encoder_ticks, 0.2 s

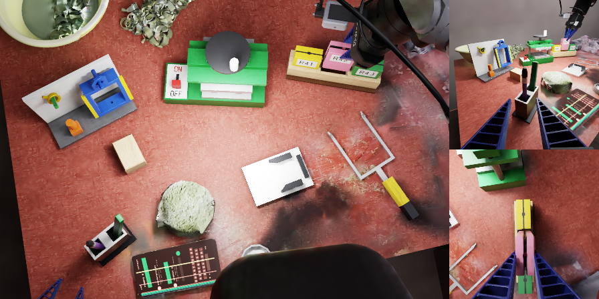R joints -81 -44 79 -32 64 -67 17, 535 -244 123, 12 35 -93, 95 -30 1, 26. L joints 41 56 -27 -89 21 -66 83, 155 304 122, 88 -48 -6, -48 -88 2, 40. Camera 133 36 1120, 23 -3 -97, -12 -99 0
1123,1548,2947,1686,2772,1282,2239,26,2517,2683,1735,1040,2289,1295,2991,40

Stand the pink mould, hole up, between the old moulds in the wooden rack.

1135,1547,2946,1678,2772,1298,2235,0,2517,2683,1735,1040,2289,1295,2991,40
